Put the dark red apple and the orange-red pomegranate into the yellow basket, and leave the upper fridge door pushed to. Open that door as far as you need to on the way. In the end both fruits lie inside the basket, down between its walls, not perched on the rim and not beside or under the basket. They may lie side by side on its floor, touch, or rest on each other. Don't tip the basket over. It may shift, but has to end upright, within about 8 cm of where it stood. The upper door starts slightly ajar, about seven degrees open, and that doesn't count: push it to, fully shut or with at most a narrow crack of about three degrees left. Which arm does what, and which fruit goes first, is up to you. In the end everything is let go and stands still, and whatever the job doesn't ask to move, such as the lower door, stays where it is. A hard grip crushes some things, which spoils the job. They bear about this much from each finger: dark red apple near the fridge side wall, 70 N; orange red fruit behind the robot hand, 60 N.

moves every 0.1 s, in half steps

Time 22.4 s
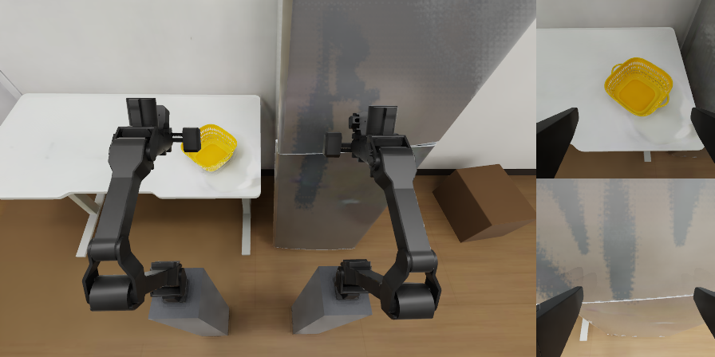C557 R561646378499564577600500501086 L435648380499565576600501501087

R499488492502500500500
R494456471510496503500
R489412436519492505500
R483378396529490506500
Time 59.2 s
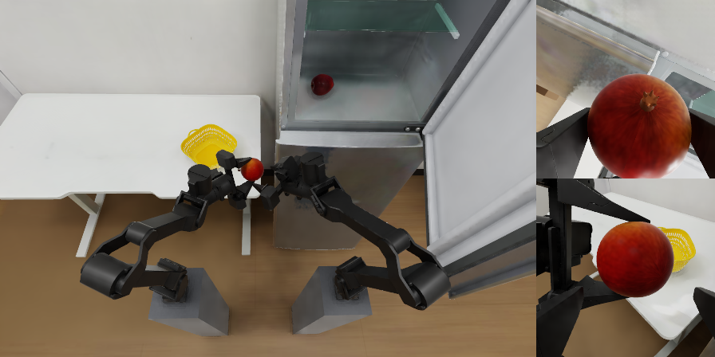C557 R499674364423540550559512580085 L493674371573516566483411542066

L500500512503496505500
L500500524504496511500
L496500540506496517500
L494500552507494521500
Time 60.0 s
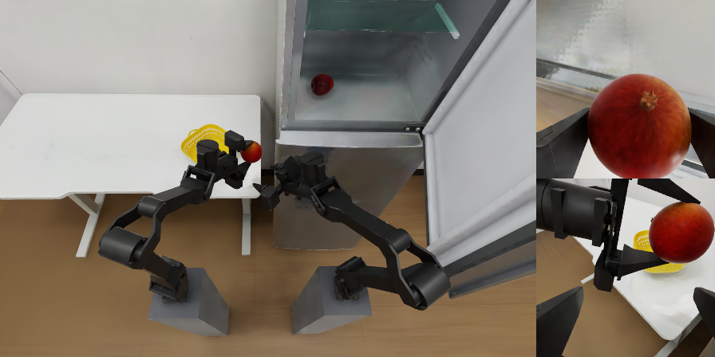C557 R499674364423540550559512580085 L490675391563530572509406532066

L478512592510494542500
L472518595509496546500
L468522594509498550500
L464526594508500552500
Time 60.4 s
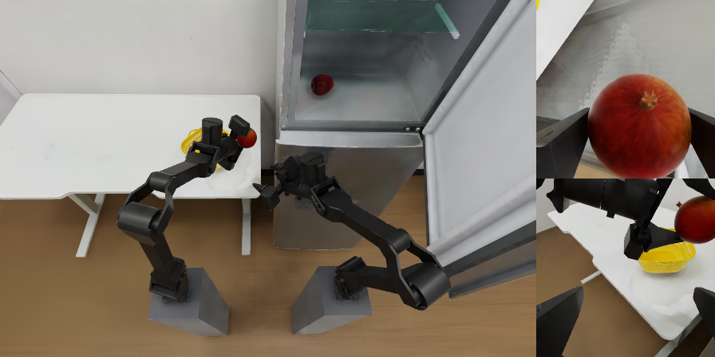C557 R499674364423540550559512580085 L485680409550544575538412527066

L458528593506502554500
L452534588502506555500
L447538583500508553500
L446542577498510552500
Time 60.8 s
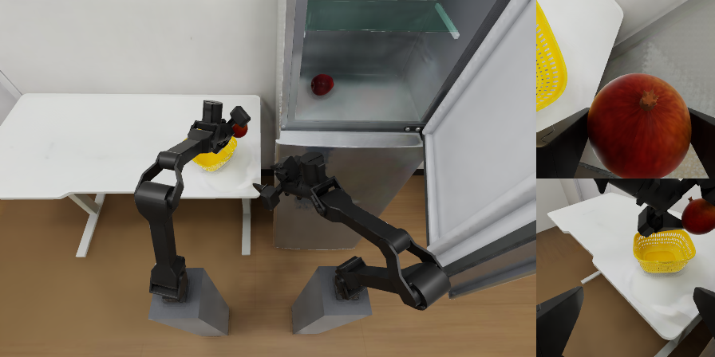C557 R499674364423540550559512580085 L475687426535559573569431522066

L443544570496512552500
L440544564494514552500
L439546556493516549500
L439546545491516545500
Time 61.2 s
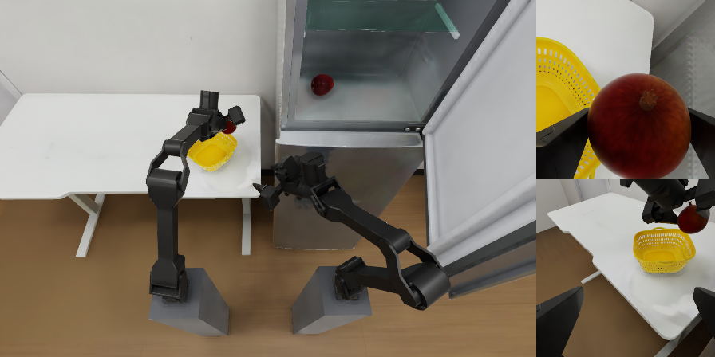C557 R499674364423540550559512580085 L463697438521571567590459515066

L442544538492518541500
L443542532490518539500
L446540524488516537500
L451536517489516533500
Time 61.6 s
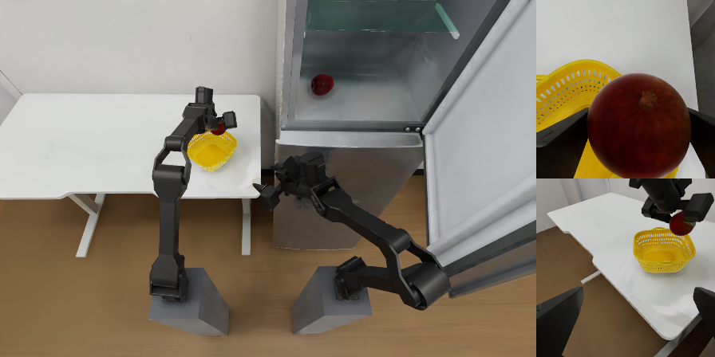C557 R499674364423540550559512580085 L452705444510580559599484505066

L458534512490516527500
L462528510491514521500
L469522505491510517500
L477514503496508514500
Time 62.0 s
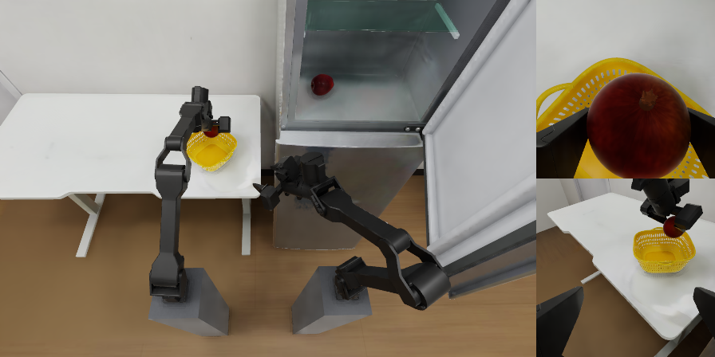C557 R499674364423540550559512580085 L446711445505584553600497497066

L488508502499504508500
L496504501
hold
hold
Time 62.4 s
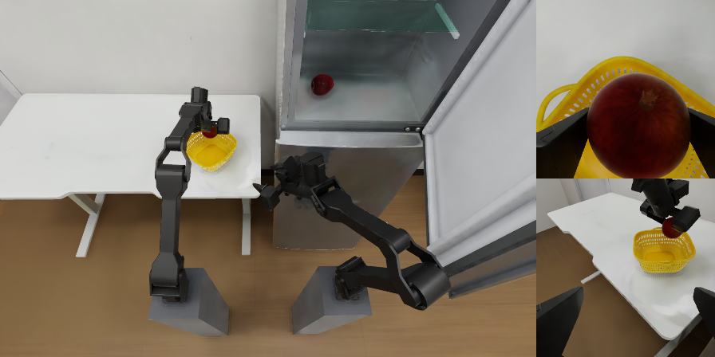C557 R499674364423540550559512580085 L445712445503585553600499495066

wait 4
L500512500
L500522502498500500500
L500530502
L498532500496500501500
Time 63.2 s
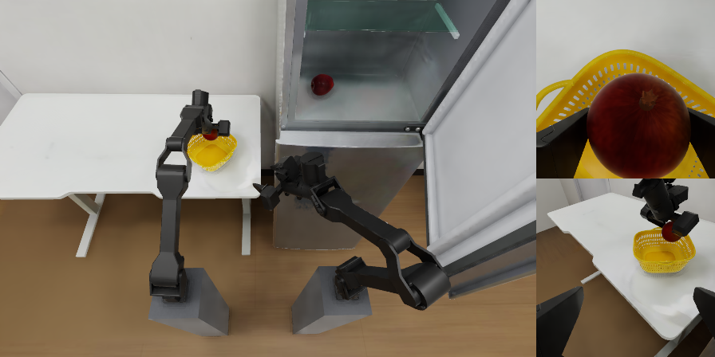C557 R499674364423540550559512580085 L445716446503585552600499495066

L498532500
L500530502
L500526500
L500526500498500500500
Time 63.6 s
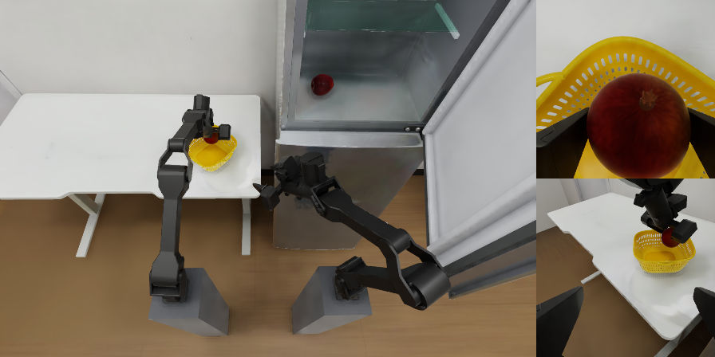C557 R499674364423540550559512580085 L445721446503586551600499495066

L498528500
L500530502496500499500
L500530502
L500530500
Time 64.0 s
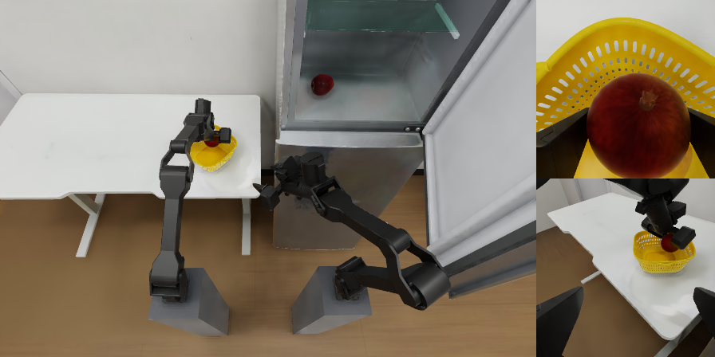C557 R499674364423540550559512580085 L445727446503587549600499495066

L498532500498500502500
L500528500
L498520500
L500514500
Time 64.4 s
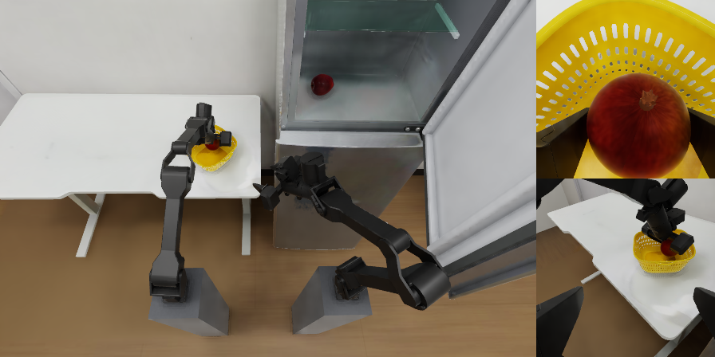C557 R499674364423540550559512580085 L445732446503587549600499495066

L500508500500500500514
L500504500498500500513
L500500500500500500509
hold
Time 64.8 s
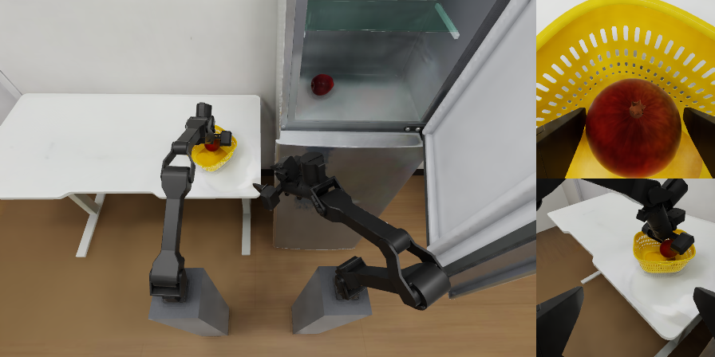C557 R499674364423540550559512580085 L445732446503587549600499495076

L498506498
hold
hold
hold
L498490500
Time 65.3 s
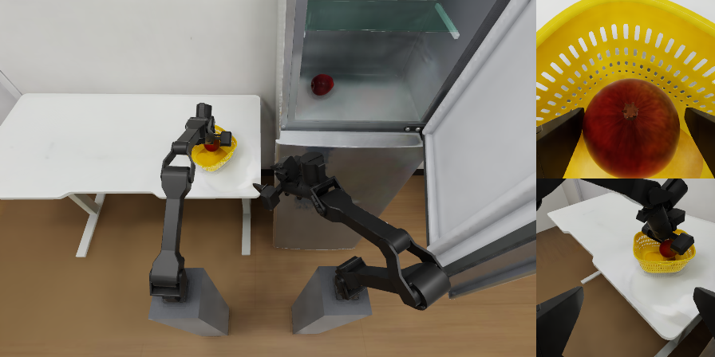C557 R499674364423540550559512580085 L445732446503587549600499495077

L502478498
L500468500
L498476500
L500476500500500500509
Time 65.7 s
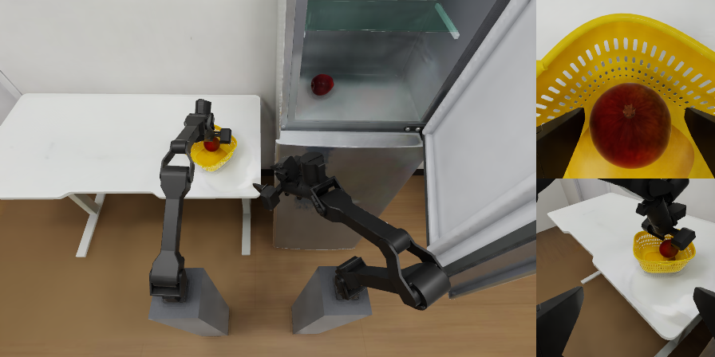C557 R499674364423540550559512580085 L445727446503587549600499495080

L500472500502500500509
L500466500
L500468500504500499500
L500470500
